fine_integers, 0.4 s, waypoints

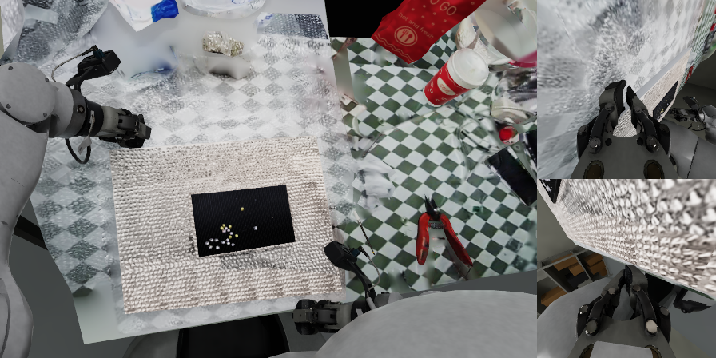R 102 -34 14, 7 68 -73, -12 -72 -68, 0. L 444 225 16, 13 -68 -72, -14 -73 67, 0. Camera 146 207 739, 27 -27 -93, -8 -96 26
10236,-3417,1398,-23869,1789,-326,0,44417,22473,1594,23834,-1076,2159,0

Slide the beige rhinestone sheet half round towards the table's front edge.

12385,-4076,1325,-23869,1809,-277,0,43617,23657,1639,23825,-1036,2177,0
